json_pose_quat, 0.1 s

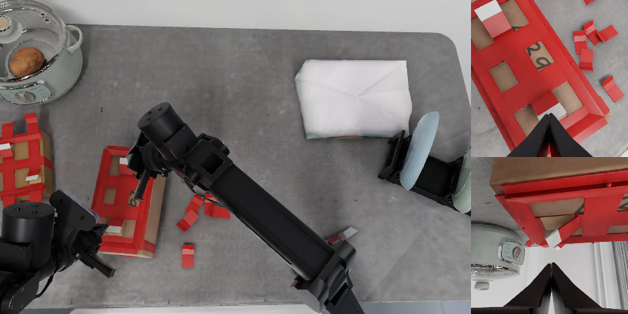R 377 174 200, 20 69 -70, -96 27 -1, 0. L 232 214 202, 41 -32 -86, -60 -80 1, 0. Camera 147 2 880, 32 -5 -95, -2 -100 5
{"right": {"position": [0.377, 0.174, 0.200], "rotation": [0.310, -0.557, 0.735, 0.232], "gripper": 0.000}, "left": {"position": [0.232, 0.214, 0.202], "rotation": [0.091, 0.914, -0.302, 0.253], "gripper": 0.000}}

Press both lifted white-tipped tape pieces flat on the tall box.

{"right": {"position": [0.375, 0.179, 0.198], "rotation": [0.310, -0.559, 0.730, 0.244]}, "left": {"rotation": [0.091, 0.915, -0.302, 0.253]}}
